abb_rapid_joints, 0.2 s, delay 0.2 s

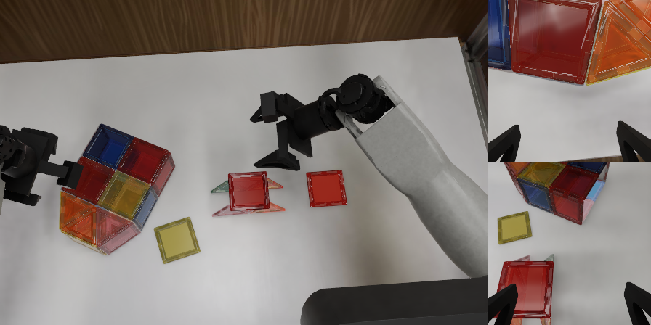R joints -19 -21 34 96 7 -30 68, 514 56 157, -1 79 -62, 100 -1 -4, 89. L joints 0 58 -9 -100 -33 -5 80, 491 458 131, 12 -4 -99, -94 33 -13, 82. Camera 146 111 1002, 36 -3 -93, -8 -100 0
T_ROB_R: MoveAbsJ [-18.8,-21.4,34.1,95.7,6.5,-29.6,67.9], vmax, fine, tool0;
T_ROB_R: g_MoveTo 88.7;
T_ROB_L: MoveAbsJ [-0.5,58.3,-9.1,-100.2,-33.2,-5.3,79.7], vmax, fine, tool0;
T_ROB_L: g_MoveTo 82.0;

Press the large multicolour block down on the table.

T_ROB_R: MoveAbsJ [-18.8,-21.4,34.1,95.7,6.5,-29.6,68.0], vmax, fine, tool0;
T_ROB_R: g_MoveTo 90.0;
T_ROB_L: MoveAbsJ [-9.4,57.9,-1.4,-105.4,-31.9,7.9,78.2], vmax, fine, tool0;
T_ROB_L: g_MoveTo 83.1;
